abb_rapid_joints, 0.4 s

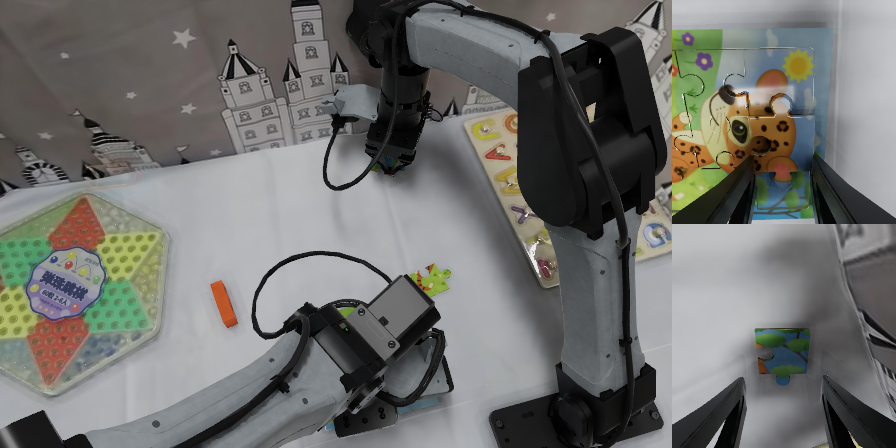R joints 14 128 102 -65 0 -44, 411 -126 34, -1 -1 -100, 85 -52 0, 55. L joints -63 82 40 -40 6 29, 94 7 23, -2 -17 -98, -100 5 2, 40. Camera 7 67 684, 43 -11 -90, -25 -97 0
T_ROB_R: MoveAbsJ [14.2,127.7,101.5,-64.8,0.4,-44.2], vmax, fine, tool0;
T_ROB_R: g_MoveTo 54.8;
T_ROB_L: MoveAbsJ [-63.3,81.7,39.9,-39.6,5.7,29.1], vmax, fine, tool0;
T_ROB_L: g_MoveTo 40.0;

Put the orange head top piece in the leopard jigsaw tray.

T_ROB_R: g_MoveTo 55.6;
T_ROB_L: MoveAbsJ [-62.4,80.6,38.6,-38.8,5.7,30.0], vmax, fine, tool0;
T_ROB_L: g_MoveTo 27.8;
